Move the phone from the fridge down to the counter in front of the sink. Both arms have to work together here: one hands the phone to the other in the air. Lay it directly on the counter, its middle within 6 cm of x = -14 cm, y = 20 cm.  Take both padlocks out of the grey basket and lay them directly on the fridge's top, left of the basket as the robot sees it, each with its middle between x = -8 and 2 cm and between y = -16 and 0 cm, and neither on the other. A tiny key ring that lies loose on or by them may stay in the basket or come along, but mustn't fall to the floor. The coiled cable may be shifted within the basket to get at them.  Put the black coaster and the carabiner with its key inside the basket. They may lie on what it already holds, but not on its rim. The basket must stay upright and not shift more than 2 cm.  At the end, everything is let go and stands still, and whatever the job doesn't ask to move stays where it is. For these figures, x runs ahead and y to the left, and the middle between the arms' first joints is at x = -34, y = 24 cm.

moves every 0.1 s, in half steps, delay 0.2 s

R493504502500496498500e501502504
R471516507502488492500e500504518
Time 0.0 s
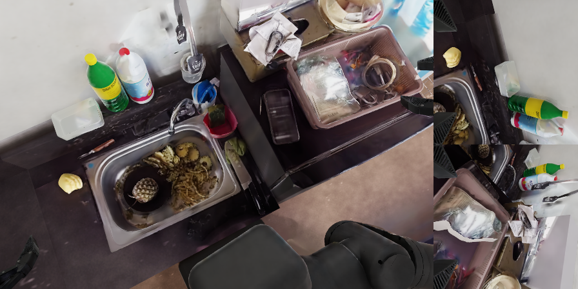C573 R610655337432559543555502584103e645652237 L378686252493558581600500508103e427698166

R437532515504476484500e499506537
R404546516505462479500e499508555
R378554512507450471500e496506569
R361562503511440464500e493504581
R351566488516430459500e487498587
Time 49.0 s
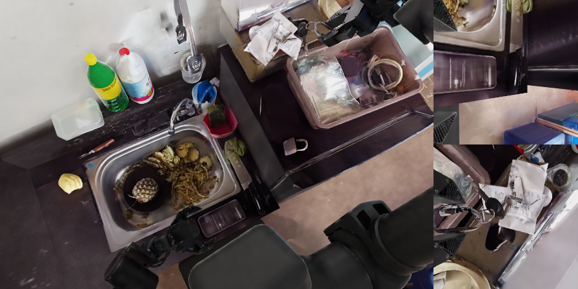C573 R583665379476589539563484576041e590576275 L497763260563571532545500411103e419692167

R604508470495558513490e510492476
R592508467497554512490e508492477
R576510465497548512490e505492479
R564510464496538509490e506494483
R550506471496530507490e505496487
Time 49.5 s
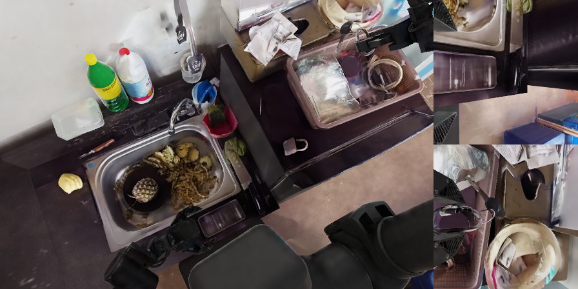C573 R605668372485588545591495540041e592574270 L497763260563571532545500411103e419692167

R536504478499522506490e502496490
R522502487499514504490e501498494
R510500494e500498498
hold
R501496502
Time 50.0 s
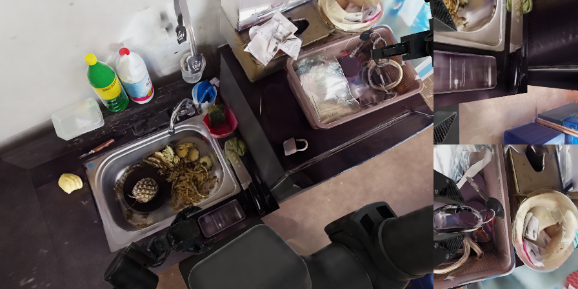C573 R612669367488588545597501524041e594574268 L497763260563571532545500411103e419692167

R501498502
R501498502
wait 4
R503534505500498498490e509508513
R504608507e534530537
R500674492e554552556
R493658480493502504490e548548549
R492580482495500503490e523526524
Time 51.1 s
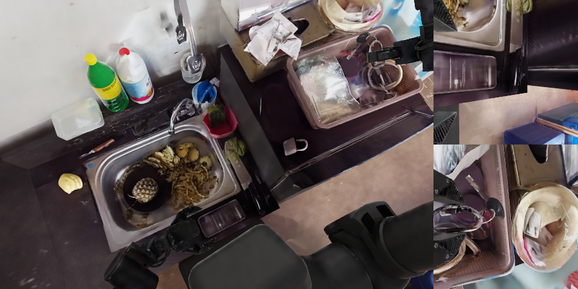C573 R613690369490588547597499524041e598577272 L497763260563571532545500411103e419692167

R495520495
hold
hold
hold
R499508498
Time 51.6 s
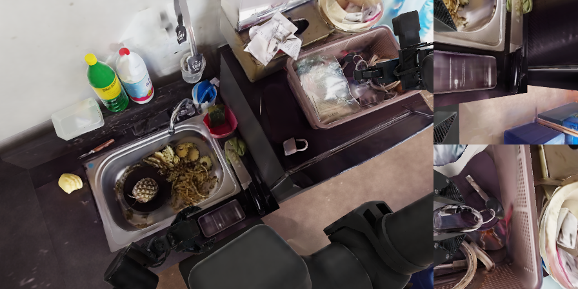C573 R613696368489588546597500525041e602581277 L497763260563571532545500411103e419692167

R499516498
R499514498500500502515
R499508498498500501515
R500502498500500500513
R498502500500500500505
hold
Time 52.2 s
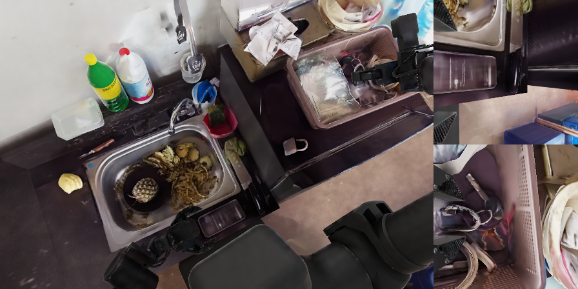C573 R613697368489588546597500524053e602582277 L497763260563571532545500411103e419692167

hold
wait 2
R501472496
R504444493
R517430481
R525436465
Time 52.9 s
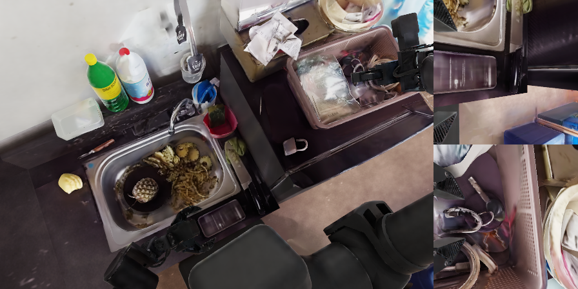C573 R612693366488589545597501525054e601580275 L497763260563571532545500411103e419692167

R517466471
R509486490
R503500497
hold
hold
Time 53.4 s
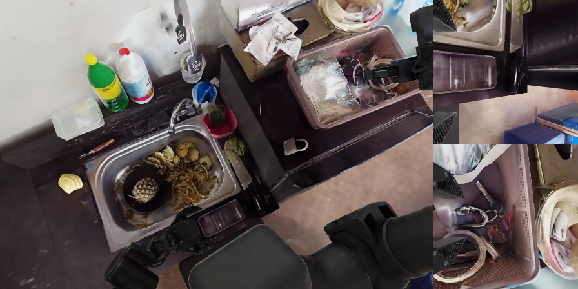C573 R616685362489588546597500524054e599576269 L497763260563571532545500411103e419692167

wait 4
R505502497498500500500e495500505
R518510492490500500500e487504521
R538518487482500498500e473510543
R556522481475502494500e460516562
R566522473469502492500e453526575
R566516475467502492500e449536582
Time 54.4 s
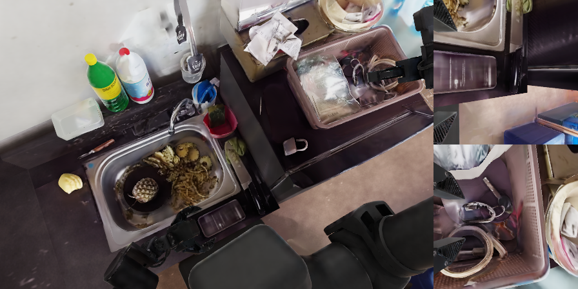C573 R622688358488594533597503525054e593579278 L497763260563571532545500411103e419692167

R561512476465502492500e447546584
R550506479467502490500e448554580
R539502485469502491500e452556571
R525500492473502491500e461556560
R515500497481502493500e471546544
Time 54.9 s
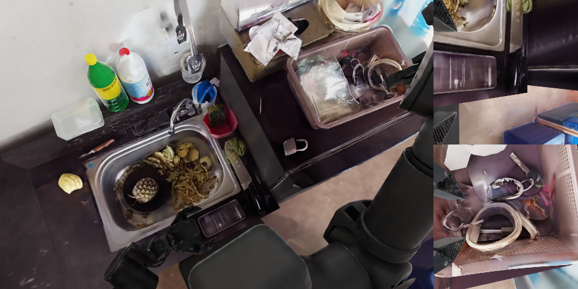C573 R632689353492599508597506522054e584587293 L497763260563571532545500411103e419692167

R509502498489500495500e481530526
R506502499495500497500e491514512
hold
hold
hold
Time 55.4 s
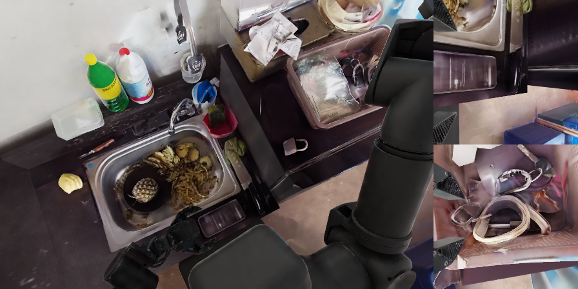C573 R634689353495600499598505521054e579595300 L497763260563571532545500411103e419692167

hold
R498512500500500500487
R495524497500500500487
R493528496500500500490
R492530498
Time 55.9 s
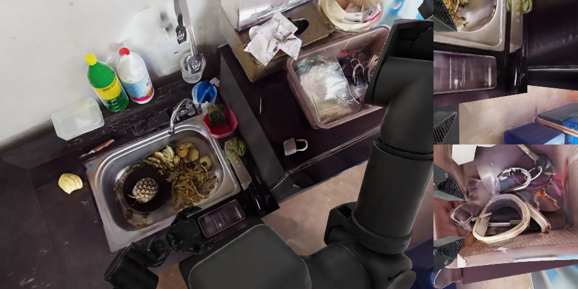C573 R634691352495600499598505521045e579595301 L497763260563571532545500411103e419692167

R494532501
R494534499
R496534499
R496534499
R496524499
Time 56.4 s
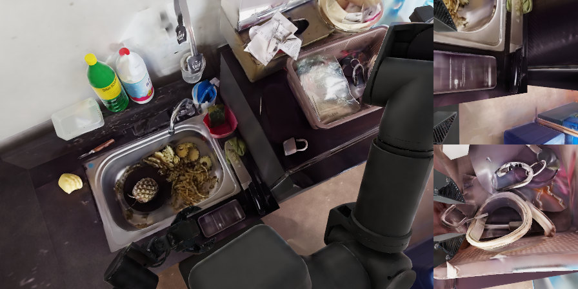C573 R633697352496600499598504521042e579597302 L497763260563571532545500411103e419692167

R496516499
R498514501
R494508499500500502478
R493500496500500502479
R491494496500500500462
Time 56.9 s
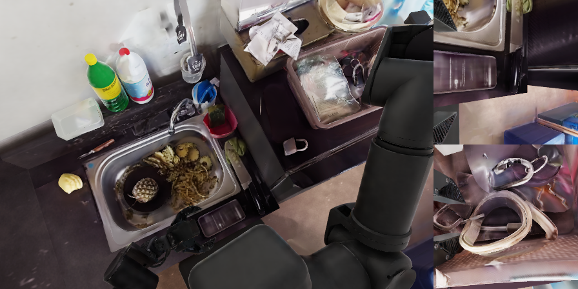C573 R632701352495600499598505521033e579597302 L497763260563571532545500411103e419692167

R489492495500500500472
R491492494500500500478e502488490
R494492492498502501481e506488491
R494490492498502501483
R496490493498500500487
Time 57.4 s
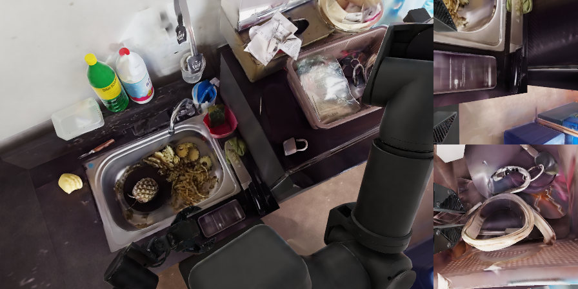C573 R630698352495600500598505522013e578595301 L497763260563571532545500411103e419692167

R496470493500500500491
R493448494500500500492
R492418500500500498493
R488402505500500498493
R490392508e491466469
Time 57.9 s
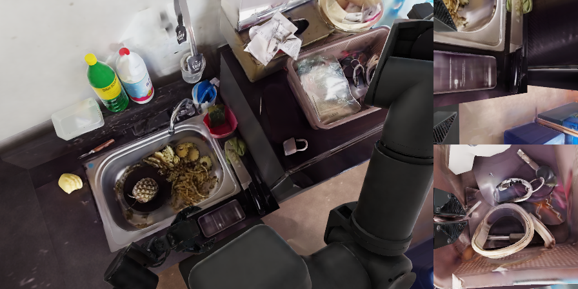C573 R628688350494600498598506521008e577591298 L497763260563571532545500411103e419692167

R490394506e497466468
R484394508
R482394508
R495434505
R501476506
